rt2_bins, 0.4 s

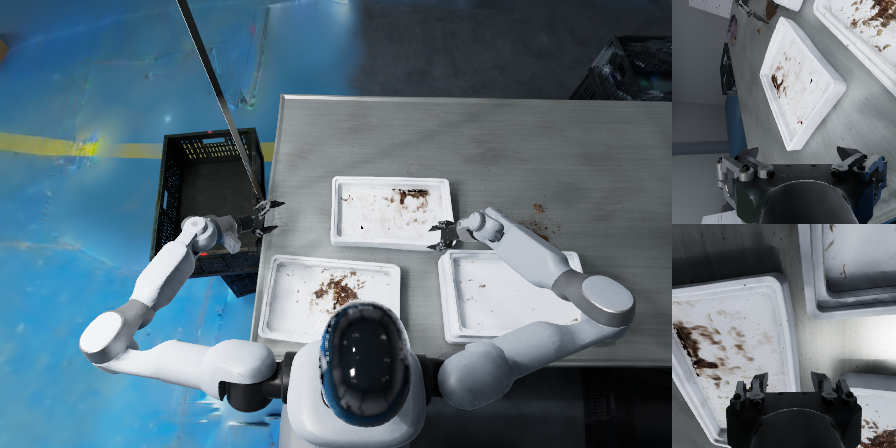R 495 -286 122, 25 37 -90, -97 15 -21, 57. L 539 227 212, 49 -71 -50, -41 32 -86, 101. Camera -88 44 1377, 45 0 -89, 1 -100 0

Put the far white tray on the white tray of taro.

0 139 171 114 131 143 136 111 128 128 128 128 128 128 1
